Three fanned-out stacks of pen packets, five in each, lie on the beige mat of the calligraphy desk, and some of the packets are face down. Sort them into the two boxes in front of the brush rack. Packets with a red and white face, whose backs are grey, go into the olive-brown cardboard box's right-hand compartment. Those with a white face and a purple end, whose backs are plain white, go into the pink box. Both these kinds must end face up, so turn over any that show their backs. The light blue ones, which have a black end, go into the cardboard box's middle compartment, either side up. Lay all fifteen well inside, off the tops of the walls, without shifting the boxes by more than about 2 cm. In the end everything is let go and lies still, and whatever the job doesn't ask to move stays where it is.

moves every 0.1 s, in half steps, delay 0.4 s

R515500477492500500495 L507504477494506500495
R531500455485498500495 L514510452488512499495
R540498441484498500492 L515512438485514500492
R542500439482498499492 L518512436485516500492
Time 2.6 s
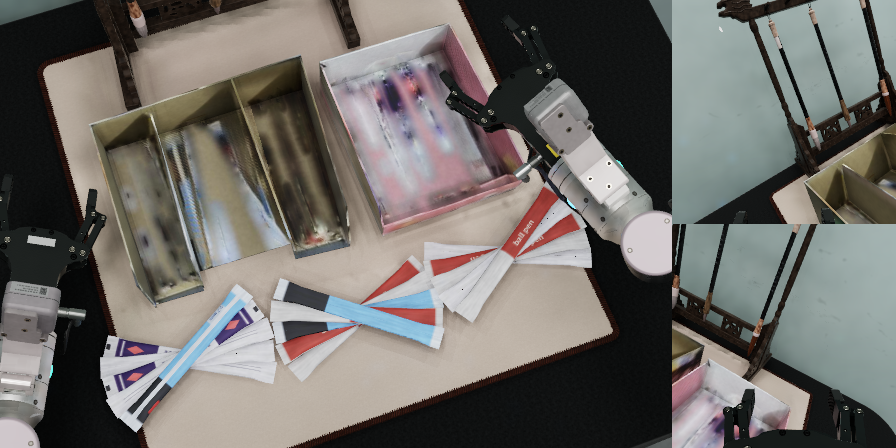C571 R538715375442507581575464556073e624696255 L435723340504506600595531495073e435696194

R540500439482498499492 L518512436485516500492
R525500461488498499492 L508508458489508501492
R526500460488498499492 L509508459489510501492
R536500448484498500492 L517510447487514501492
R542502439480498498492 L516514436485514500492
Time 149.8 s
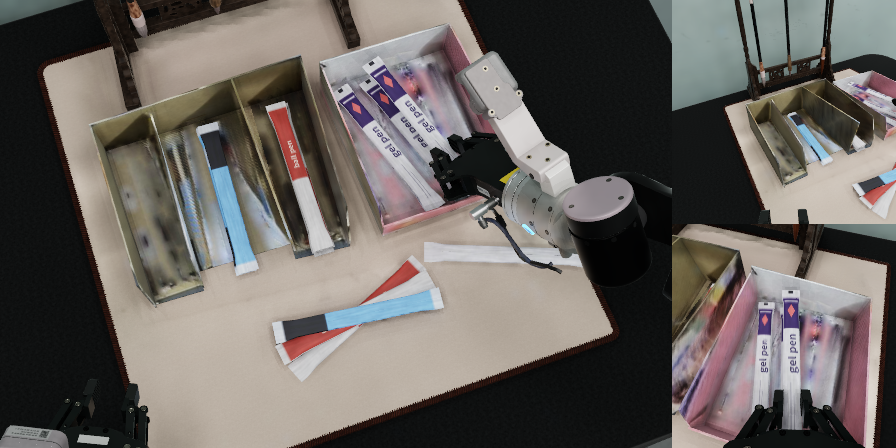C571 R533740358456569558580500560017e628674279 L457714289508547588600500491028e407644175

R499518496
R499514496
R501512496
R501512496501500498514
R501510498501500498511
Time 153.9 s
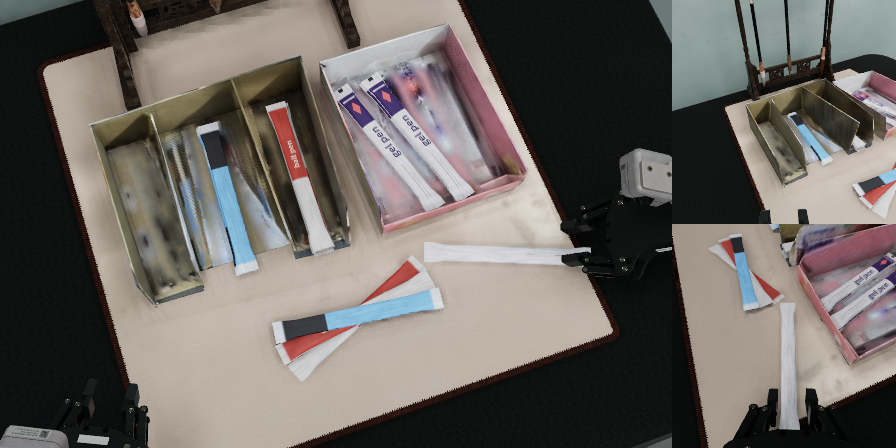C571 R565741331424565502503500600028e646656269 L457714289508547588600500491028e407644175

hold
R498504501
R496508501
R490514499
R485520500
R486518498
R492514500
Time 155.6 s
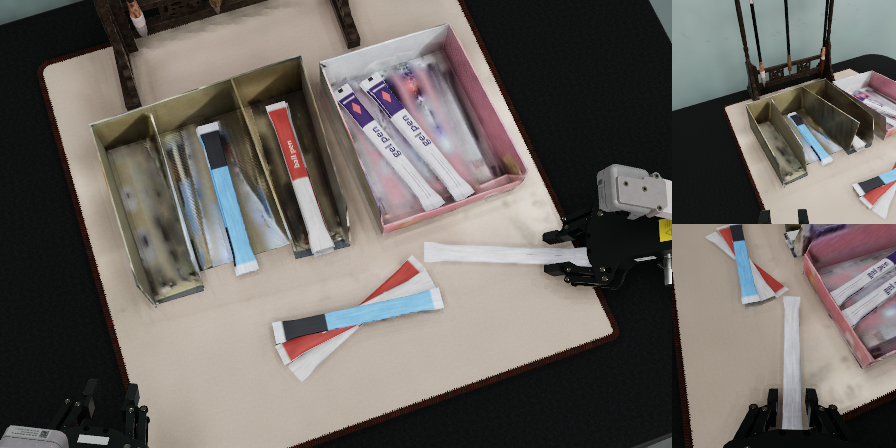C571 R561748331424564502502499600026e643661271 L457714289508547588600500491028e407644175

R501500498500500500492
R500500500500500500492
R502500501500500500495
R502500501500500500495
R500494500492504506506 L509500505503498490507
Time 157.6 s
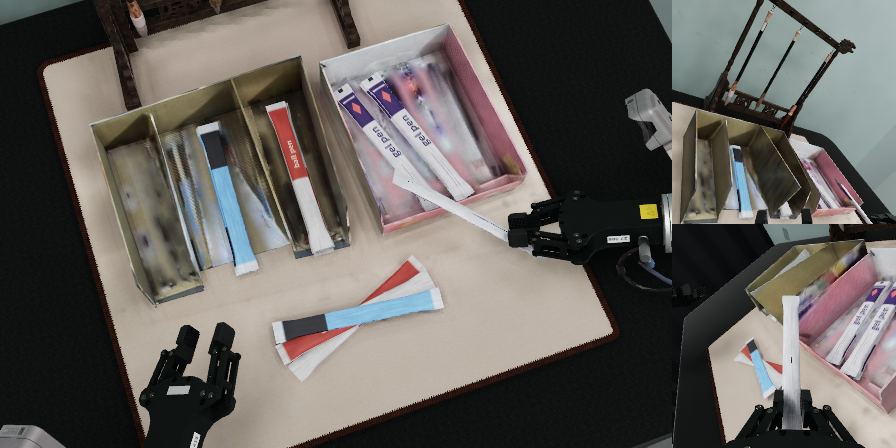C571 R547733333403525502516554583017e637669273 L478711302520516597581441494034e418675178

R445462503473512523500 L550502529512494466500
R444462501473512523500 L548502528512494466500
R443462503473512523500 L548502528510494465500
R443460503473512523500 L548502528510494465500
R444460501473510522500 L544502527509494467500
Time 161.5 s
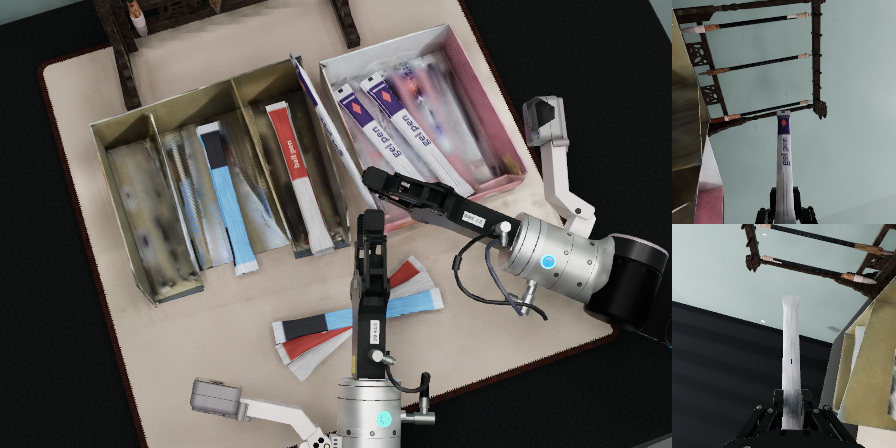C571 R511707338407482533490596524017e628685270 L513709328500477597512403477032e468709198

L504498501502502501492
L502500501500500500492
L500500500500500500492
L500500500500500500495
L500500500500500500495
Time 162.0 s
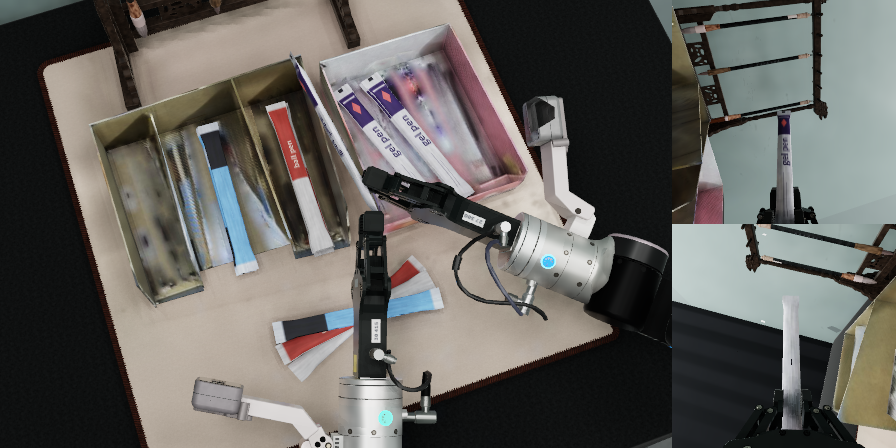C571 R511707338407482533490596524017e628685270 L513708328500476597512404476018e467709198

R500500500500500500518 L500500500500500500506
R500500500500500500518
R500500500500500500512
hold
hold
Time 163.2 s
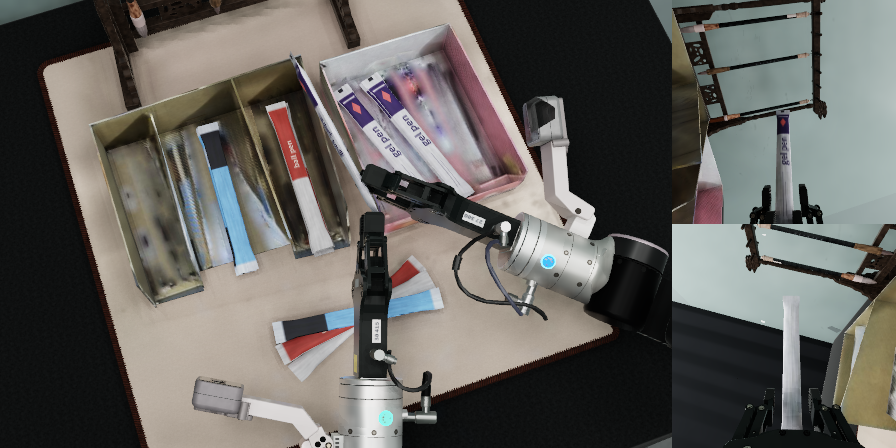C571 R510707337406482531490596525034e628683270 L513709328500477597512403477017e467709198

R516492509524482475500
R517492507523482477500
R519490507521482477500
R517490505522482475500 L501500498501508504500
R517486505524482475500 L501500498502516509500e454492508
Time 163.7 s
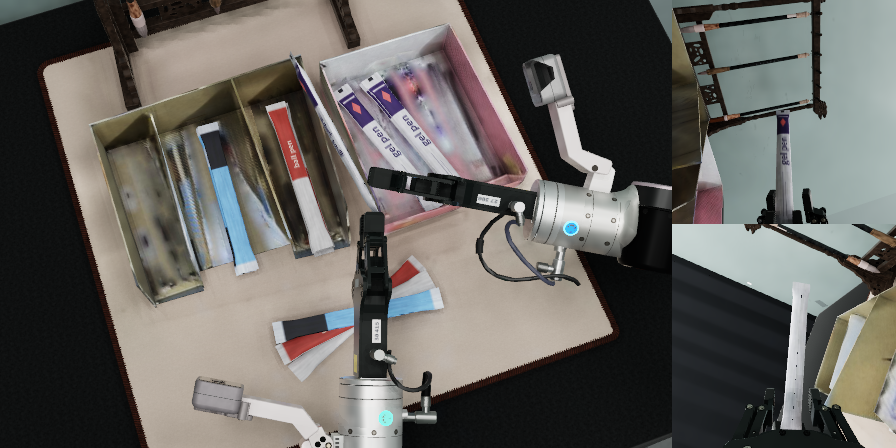C571 R513706337401498512503590542034e630677275 L513709328500477597512403477017e466708199

R518486503524482475500 L501498498506524516500e438488512
R518484501524482475500 L504496499508528523500
R519482497523482477500 L498498499509526526500
R518482495525482478500 L501498498511526526500
R519484493525484476500 L500502500511526528500
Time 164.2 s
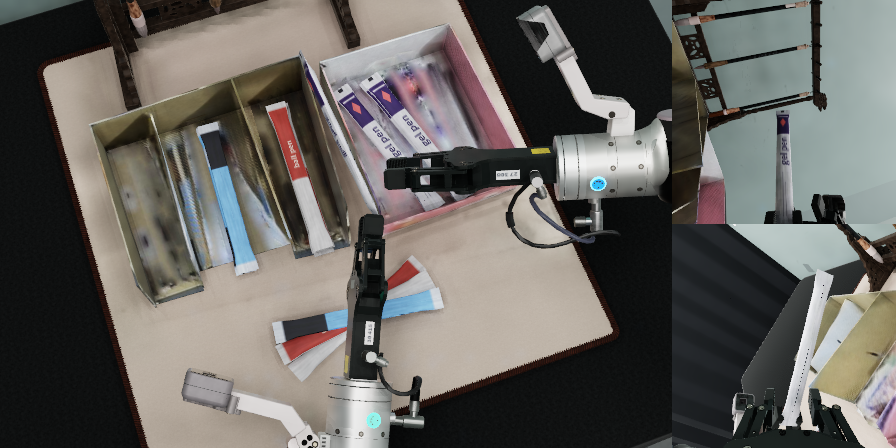C571 R517704337402519496513578561034e631669280 L514709328513475596515405474017e460707200

R519484491525484478500 L500504500511526528500
R520484489525482478500 L498504499511524528500
R520486487524482475500 L498504499511522528500
R518484486525484478500 L500504500511522528500
R519486485525482478500 L500504500513524529500
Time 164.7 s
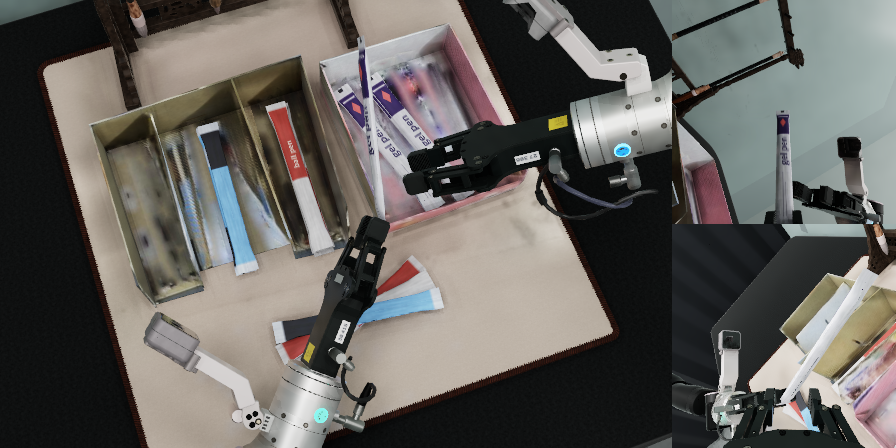C571 R522701335410541488516559579034e633661283 L515709327541473587529413460017e446702204

R520488481525482478500 L498504501513524527500
R520486481525482478500 L495504503513522529500
R521488479525482478500 L498504501513520529500
R521490479525482478500 L498502499513520527500
R521492477525482478500 L499504498513522527500
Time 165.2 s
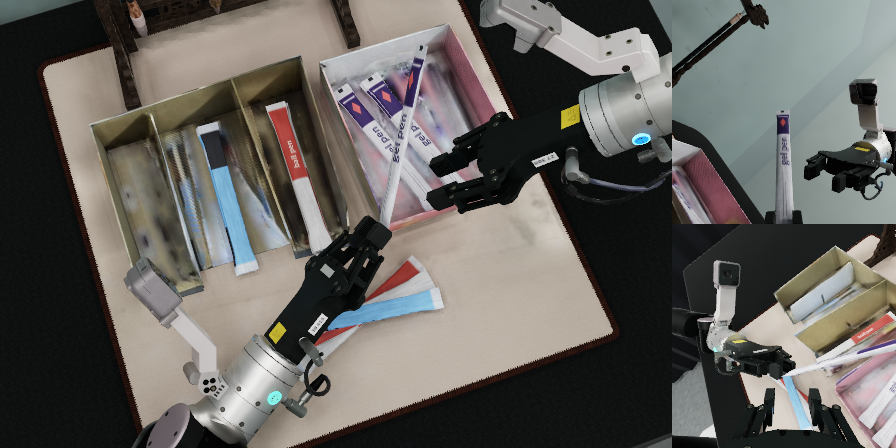C571 R527698331423562486512536593034e634654284 L515710326565478572538427443017e437696212

R521490477525482478500 L496502499513522529500
R519492476522484481500 L496502501515522529500
R517494478519486483500 L496502499515522527500
R515496483515488485500 L496502499515520527500
R510496488511490491500 L496500499515520527500
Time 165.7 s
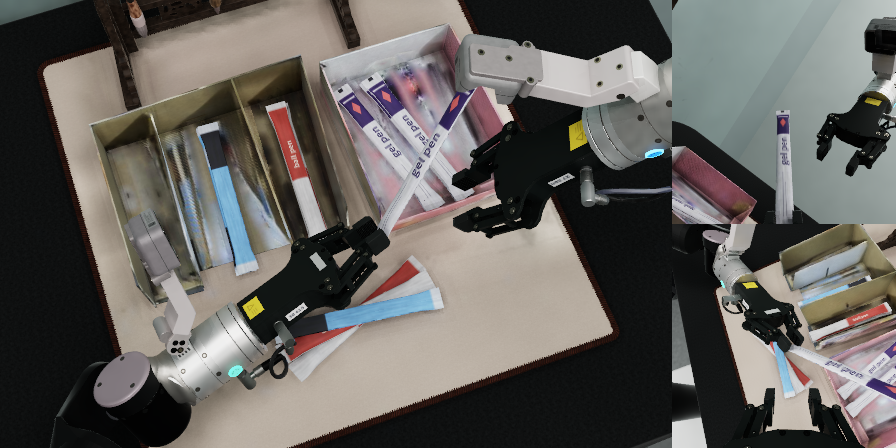C571 R532696325440580491500512599034e636648283 L515711325583489555541445427017e432689220

R507500496505496495500 L494500498516522525500
R505500497 L495500496516522525500
L495500496516522525500
L493498496518522526500
L489496495518522524500
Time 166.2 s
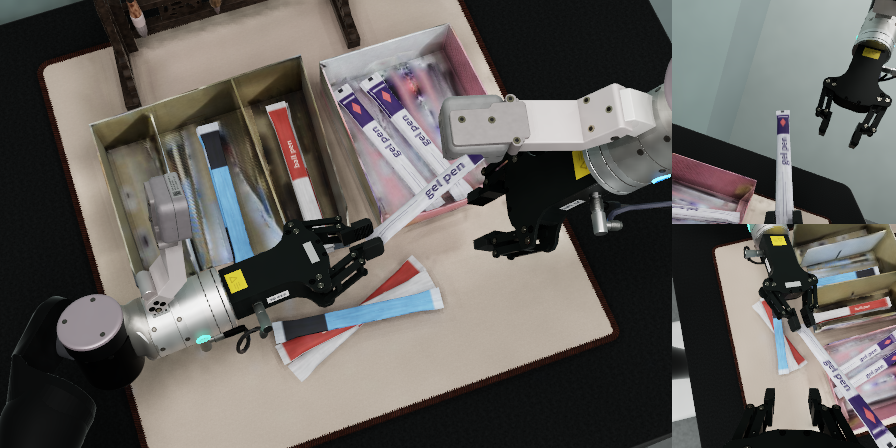C571 R535695322449586495491500600034e637645283 L515712324592503539537465414017e429683227

L488494492519524522500
L484494491518522518500
L483494493513516512500
L485496494510512509500
L489496495507508504500
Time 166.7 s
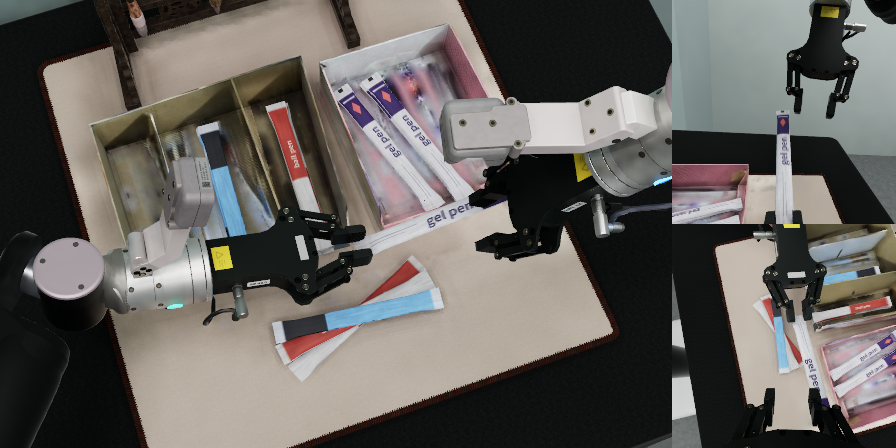C571 R535695321449586495491500600034e637644283 L512713321596521518521488403017e427675235

L489496495504506501500
L487496494502506501500
L487496496504504501500
L490496497
L494498498
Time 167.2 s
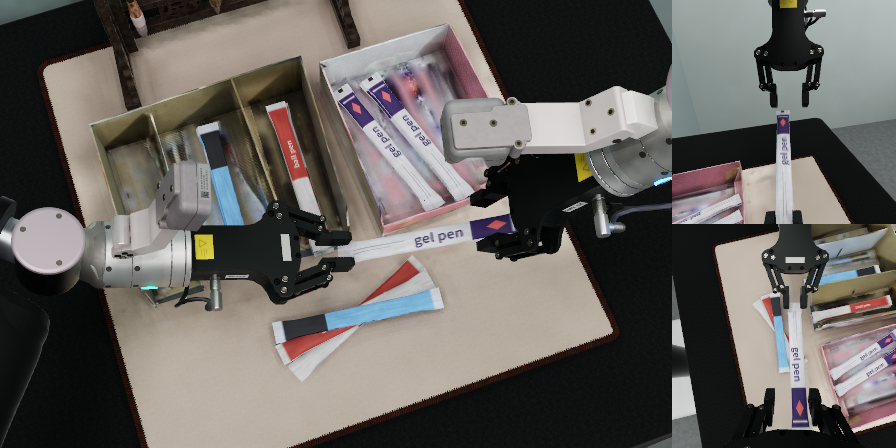C571 R535695322450586495491500600034e637644283 L509711319596526510511498401017e427671238

Le498490506
Le498490506
hold
hold
hold
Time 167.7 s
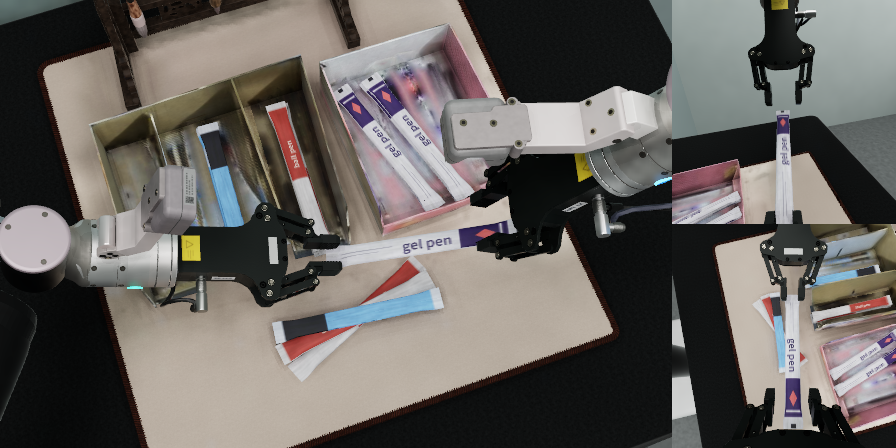C571 R535695322450586495491500600034e637644283 L506711318596526509509499400017e426670238

R498516501
R493528502
R494532500
R494518498
R496514501499500502500
R496516501
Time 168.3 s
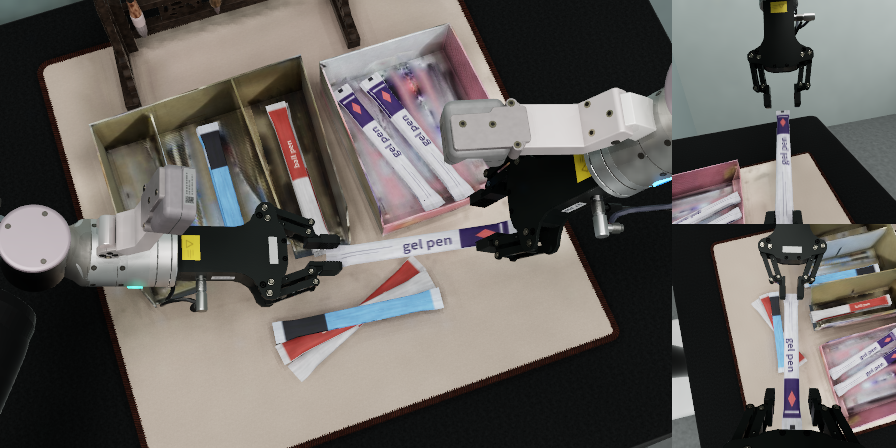C571 R535698322450586496492500600034e637645283 L506711318596527508509499400017e426669238

R496518499
R496516501
R496512501
R496510499499500504500
R496512499
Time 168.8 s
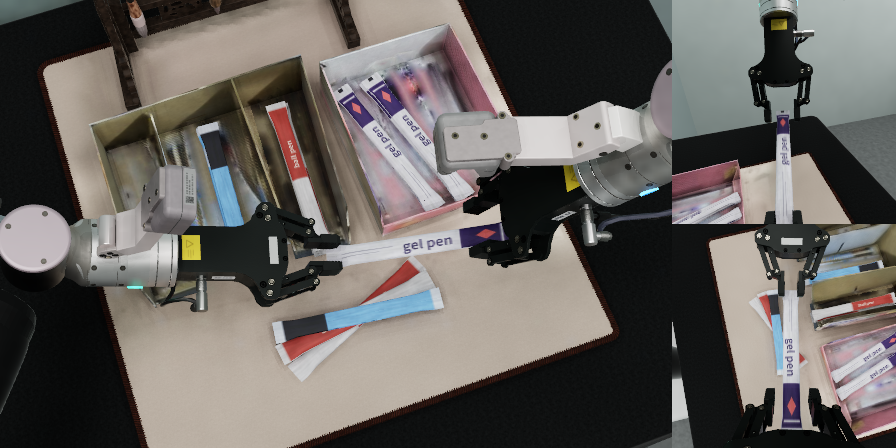C571 R535702322449586496492500600034e637646283 L506711318596527508509499400017e426669238

R500510500499500502495
R499504502500500500495
R499502502500500500492
R499502502500500500492
R499500502500500500492
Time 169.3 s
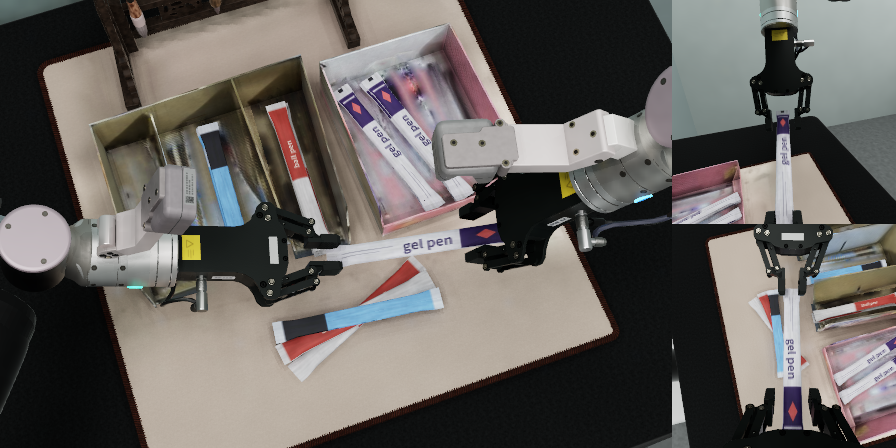C571 R534704322448585495492500600033e637647283 L506711318596527508509499400017e426669238

R498500501500500500492
R498500499500500500492
R498500499500500500492
R500500500500500500492
R500500500500500500495
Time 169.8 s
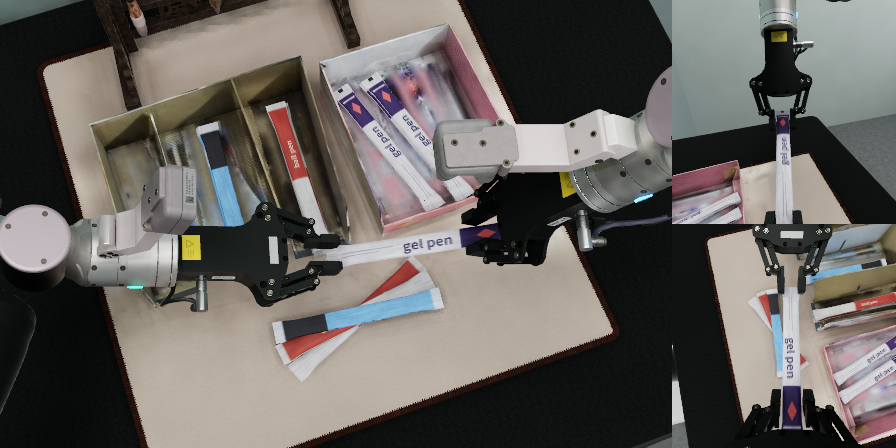C571 R534705322448585495492500600019e637647283 L506711318596527508509499400017e426669238

R500500500500500500495 L500500500500502500514
R500500500500500500506 L500500500500502500512
L500500500500500500507
hold
hold
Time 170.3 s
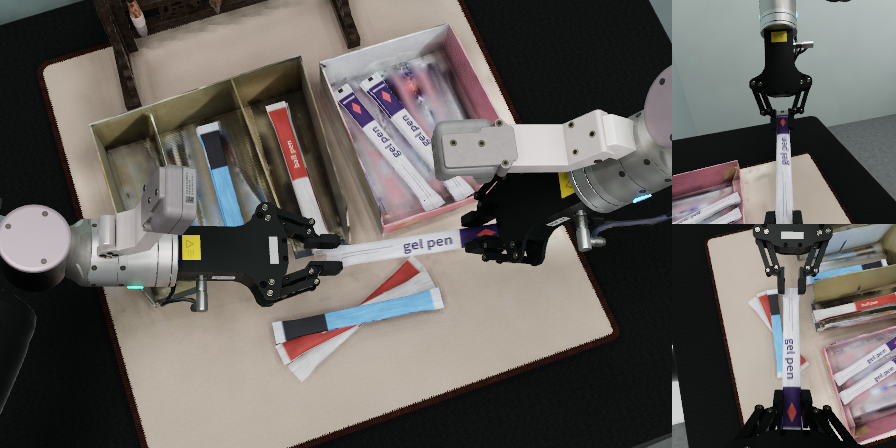C571 R534705322448585495492500600017e637648283 L506710318596526508508500400020e426669238

hold
L481498495499492502500
L462492489499484504500
L441500479496478505500
L435506473496476507500
L445510474496480505500
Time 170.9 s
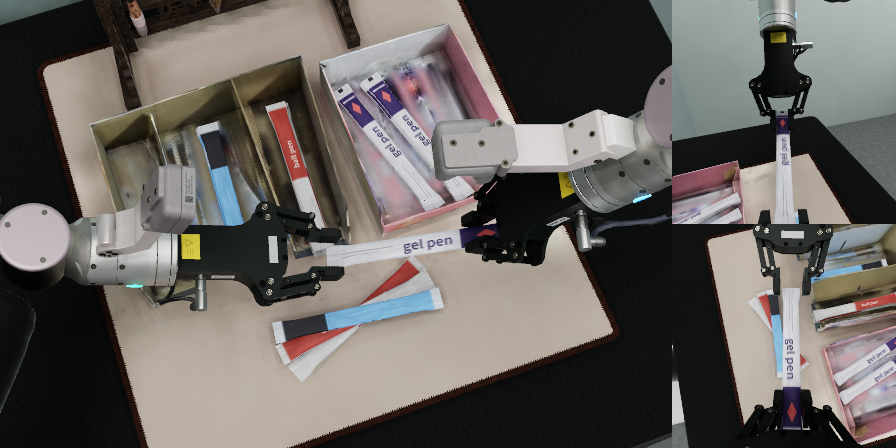C571 R534705322448585495492500600017e637648283 L505710318596527510511500401028e424668235

R498506508501506502500 L447512475498482506500
R496512515501514504500 L441516473498478508500
R497512512501514504500 L441514475496478507500
R495516517502518507500 L444514472496480505500
R493520525502522507500 L440516471498478506500
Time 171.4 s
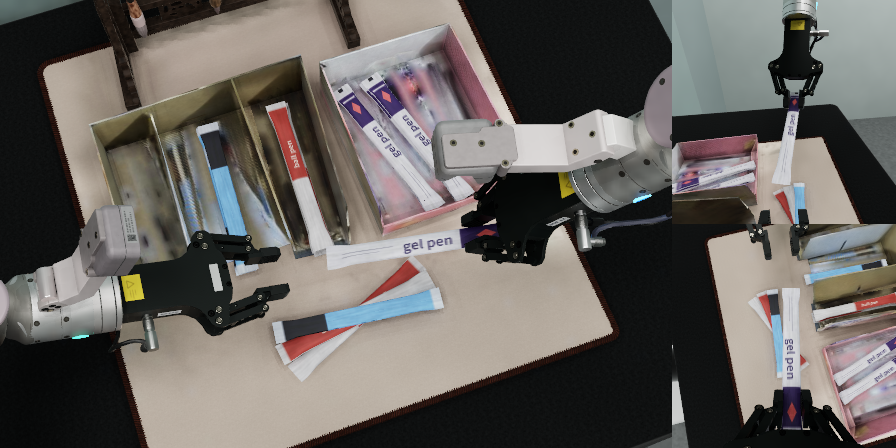C571 R534705322448585496492500600017e637648283 L492711314591532526528498404028e414665222

R498522522503522505500 L444518472496480505500
R494522521502522507500 L444516472496480505500
R493524523502524509500 L439516472498478508500
R493522523502522507500 L442514471496480507500
R491524524504524507500 L444512470496480505500
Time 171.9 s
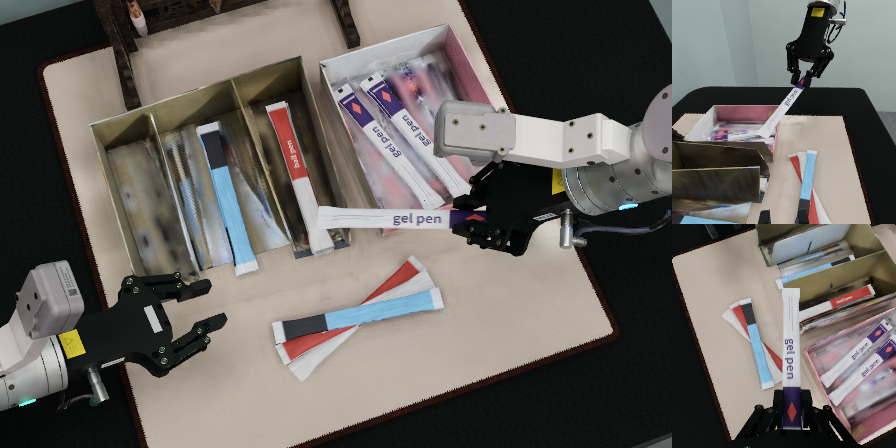C571 R532709329443582509511497599017e638651281 L476716307581539544548498412028e408660205

R487526530504528509500 L438516468496476507500
R491520516502518507500 L459512476496484505500
R490520520502520509500 L472508480497490503500
R486526534503530511500 L471506484499490504500
R486534534505532512500 L479506488499494502500
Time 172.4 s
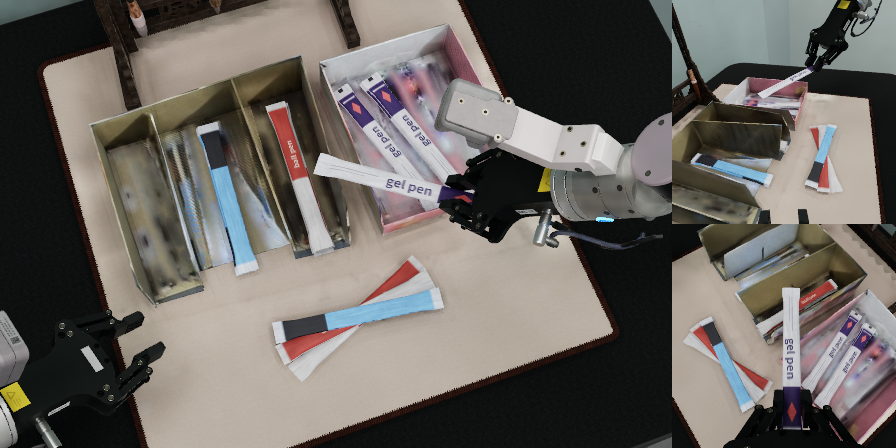C571 R530715336442578524532495594017e638656279 L462719301570544557563499422028e406654193

R486534534505532512500 L495504495
R489532532503532511500
R490528526502528509500
R493522519502520507500
R491516516502516507500
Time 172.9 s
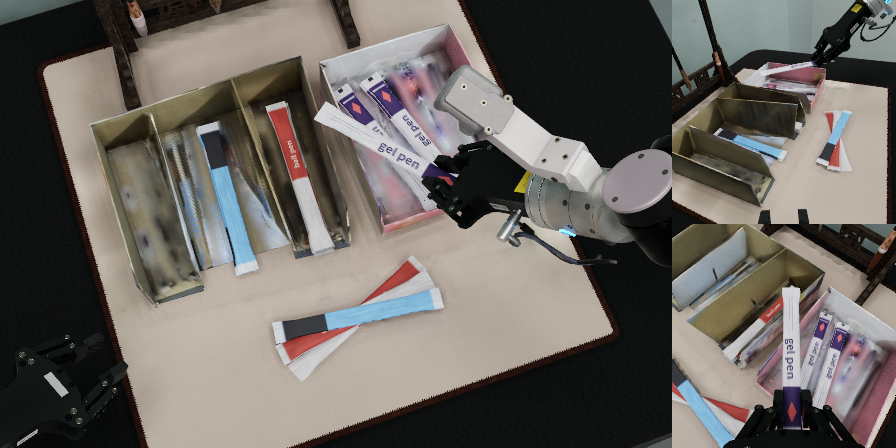C571 R528722345444571544558496581017e635664279 L455720297564546562570500428028e405650187

R494512515501514504500
R494510513501512504500
R496508513501512504500
R498508508501510504500
R495506509501508504500
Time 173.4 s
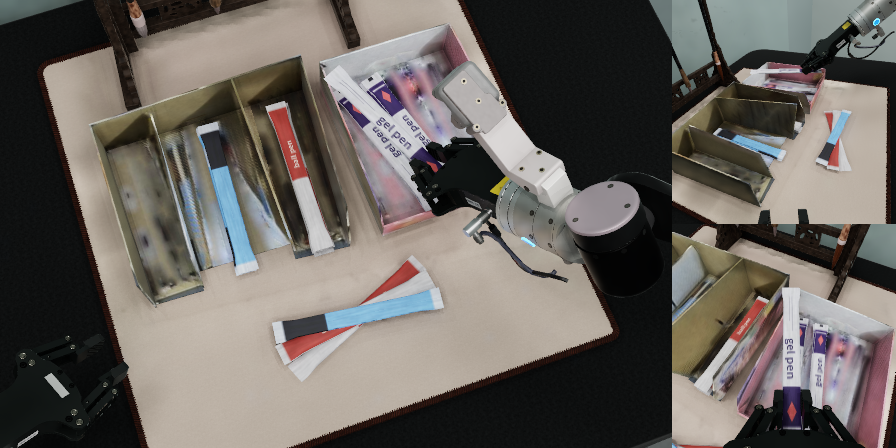C571 R526727351450566555573497569017e631671279 L455721297564546562570500428028e405650187

R497508512501510504500
R497506510501510502500
R499504504
hold
hold
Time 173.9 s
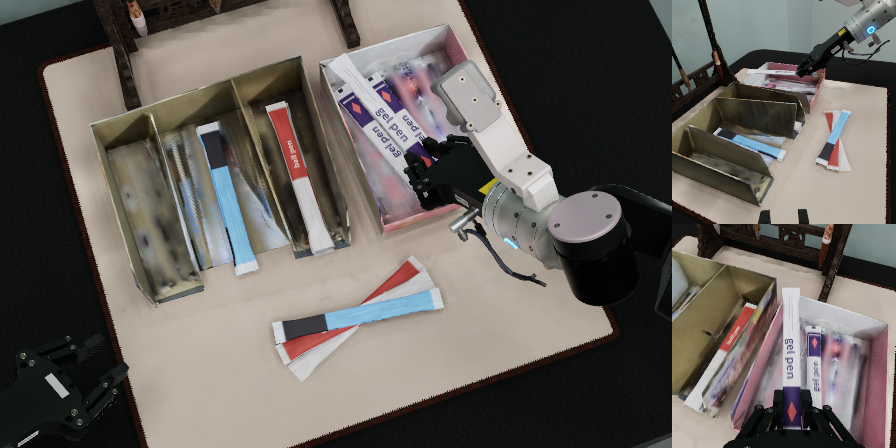C571 R525729354453564561579499562017e628674279 L455721297564546562570500428028e405650187

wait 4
R498526499493500496500
R498546499488500492500
R498540499490500493500
R498532499495500496500
R498528499
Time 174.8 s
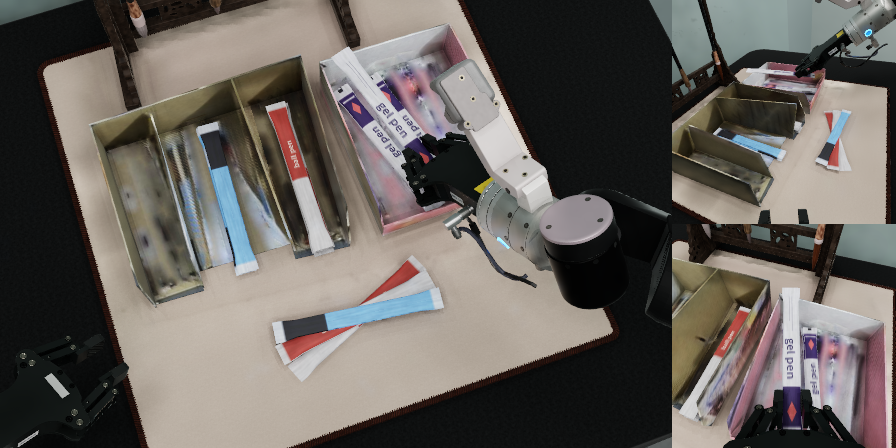C571 R525731354455565561580499560017e627676279 L455721297564546562570500428028e405650187

R501528498497498497500
R501524498
R501512498
R499510498
R498514499
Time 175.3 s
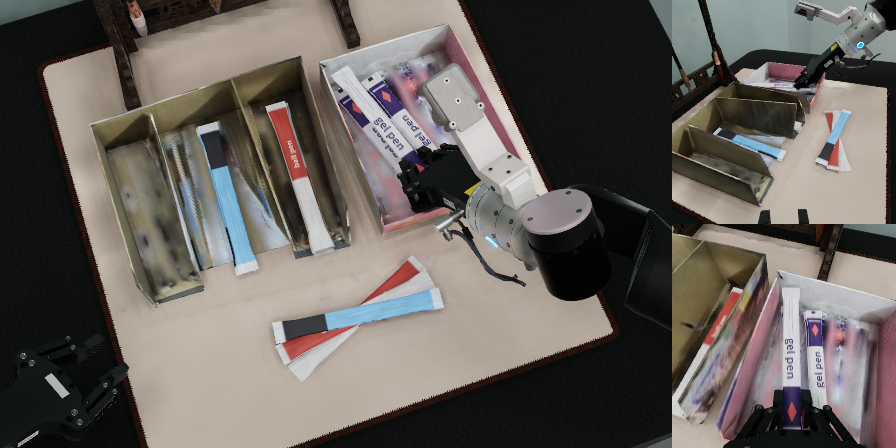C571 R525740355457570557580501560017e623678280 L455721297564546562570500428028e405650187

R499518498
R501514498
R499510498
R499510498
R499508496499500498514
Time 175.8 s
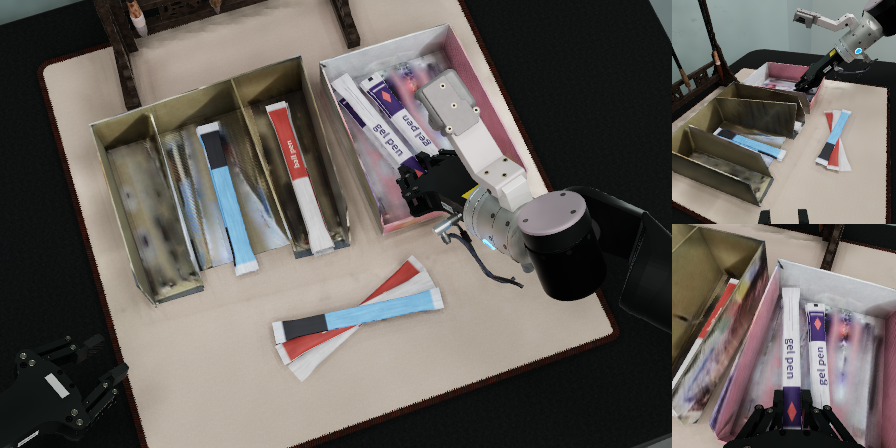C571 R525743355457571557580500560017e622679280 L455721297564546562570500428028e405650187

R501506496499500498511
R501502498500500500507
hold
hold
hold
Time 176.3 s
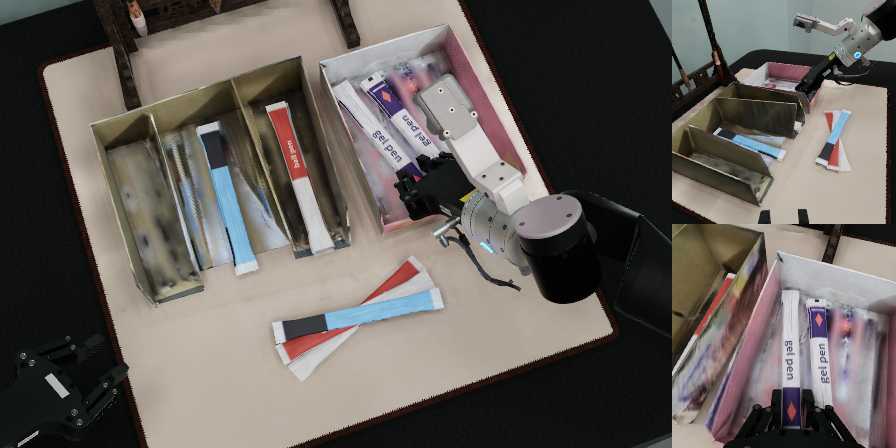C571 R524745355458571556580500560024e622679280 L455721297564546562570500428028e405650187

hold
R513484491502498501500 L517508505498508499500
R526466482505496504500 L534518512496514499500
R542460477509496507500 L545520519496520499500
R553462473510494509500 L548522520496522499500
R551470475509496507500 L542518520496520499500
R553472475509496507500 L545520519496520499500
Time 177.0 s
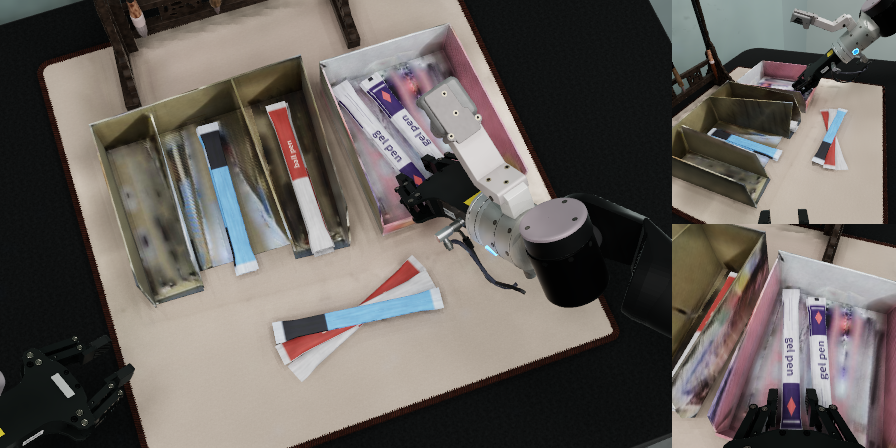C571 R526743353457570557580500560028e625678279 L457722297566547559567499426028e406651189

R554470472510494509500 L546522521496522499500
R557476476509496507500 L543518518496520499500
R555476474509494507500 L542518522496518499500
R556472472510494507500 L546522521496520501500
R555478476509496507500 L545520519496520499500
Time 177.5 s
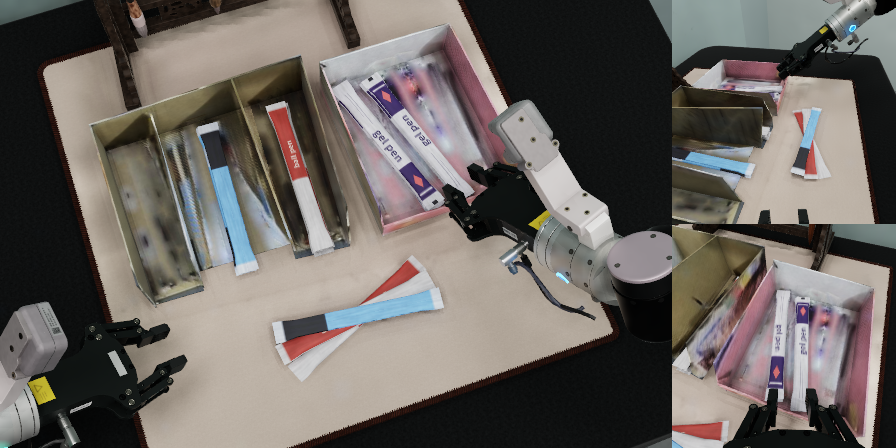C571 R540733346448560561576501565028e640667270 L470729301578548541549494413028e408661203

R544482477507496506500 L537514517496516499500
R538484482505498504500 L529512516498514499500
R532488484504498501500 L523510513498512499500
R525490486503498503500 L518508511498508499500
R518490488 L514506508500506500500
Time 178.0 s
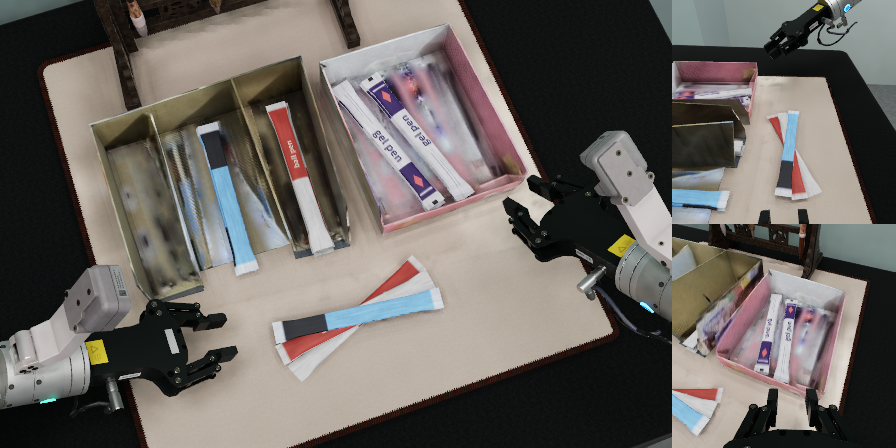C571 R552726340441551563573500568028e650654262 L481735305583549525534490406028e413667217

R515494492500498500500 L512504508500506500500
R510492493 L511502505500506500500
R512492493501500502500 L510502507500506500500
R510492493 L509502507
R512496493502498501500 L509502507500504500500
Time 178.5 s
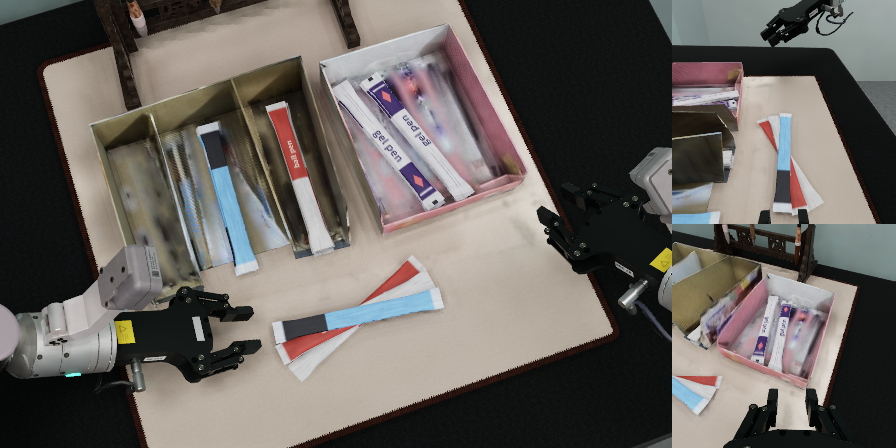C571 R558723337439548563572500569028e653646258 L486738307585549517526489404028e417670224

R507496496 L505500504
R505500497 L503498503
hold
hold
hold
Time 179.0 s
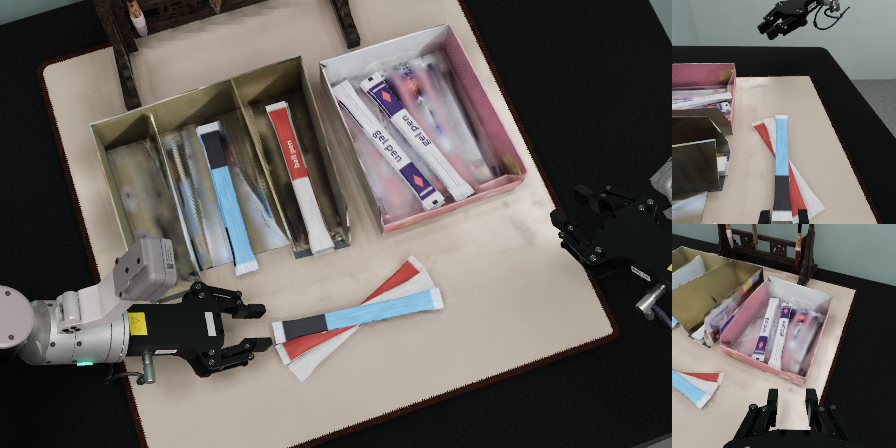C571 R560722336438547563571500570028e654643257 L488739308586549514523488403028e420670227

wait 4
L504504501
L506510502
L512516503
L514520502
L515520500
L508516500
L506514500
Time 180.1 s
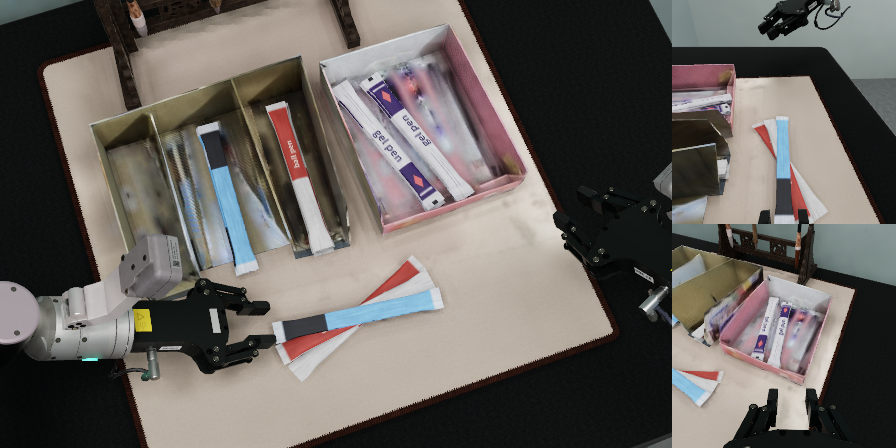C571 R561722336438547563571500570028e654642257 L489740309586549514522489403028e421671229

L506516500
L509516498
L505512497
L502508499
L501510498
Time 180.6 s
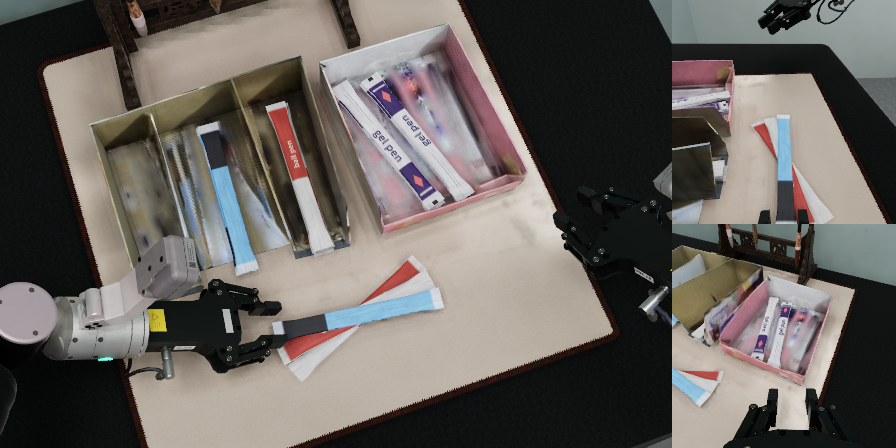C571 R561722336438547563571500570028e654642257 L492743309586549514522489403028e423673230

L501508498498500501495
L501508498498500501495
L501504498500500500492
L500502500500500500492
L498502499500500500492
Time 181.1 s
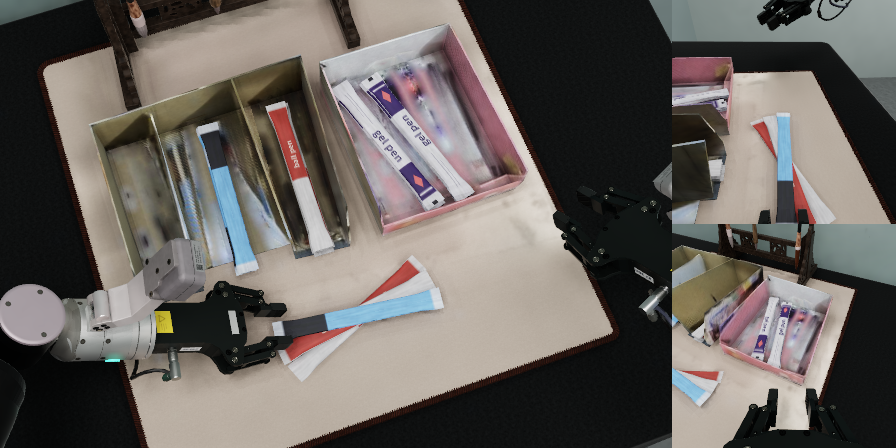C571 R561722336438547563571500570028e654642257 L493745309586549514522489403027e424674231

L498502499500500500492
L499500498500500500492
L501500498500500500495
L500500500500500500495
L500500500500500500506
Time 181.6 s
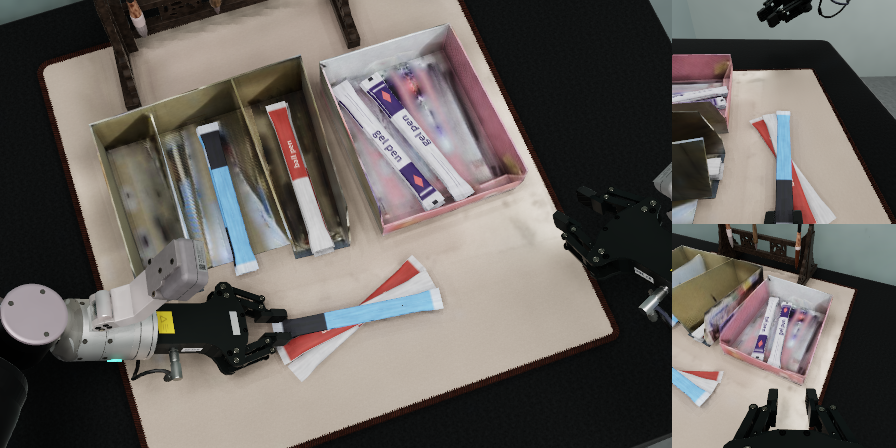C571 R561722336438547563571500570028e654642257 L493745309586550514522488403017e424674231

hold
L502476501501490498500
L502454501503480497500
L499434502507472498500
L499428502507466498500
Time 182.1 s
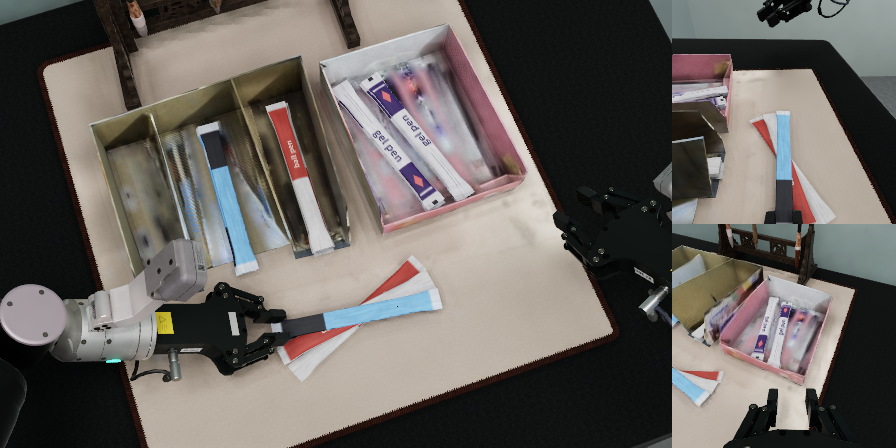C571 R561722336438547563571500570028e654642257 L493745309586550514522488403017e422673229

L502430501509464498500
L501440498509464498500
L502446499507464498500
L499452502507464498500
L499458502507464498500
